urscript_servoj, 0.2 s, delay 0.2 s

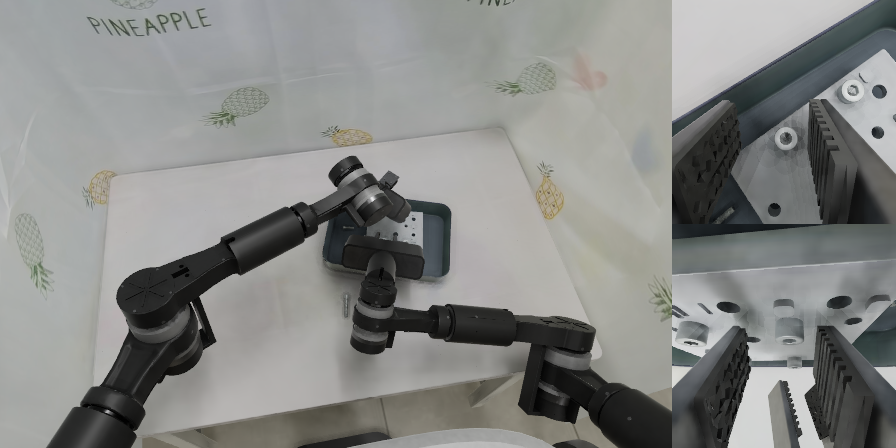R joints 132 -94 16 88 -7 -106 88, 526 -145 63, 66 -26 -70, 35 94 -1, 29. L joints 15 115 1 -39 -70 55 -18, 607 -162 78, 30 -38 -88, -76 -64 2, 30. Camera 73 37 943, 50 -9 -86, -17 -99 0
servoj([2.2962, -1.6485, 0.2758, 1.5418, -0.1211, -1.8543, 1.5403]) # right
rq_move(162) # right
servoj([0.2589, 2.0054, 0.0190, -0.6858, -1.2143, 0.9630, -0.3171]) # left
rq_move(160) # left

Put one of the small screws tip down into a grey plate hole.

servoj([2.3049, -1.6550, 0.2834, 1.5679, -0.1195, -1.8821, 1.5321]) # right
rq_move(161) # right
servoj([0.0857, 1.9313, -0.0432, -0.7469, -1.3721, 1.2138, -0.2547]) # left
rq_move(162) # left
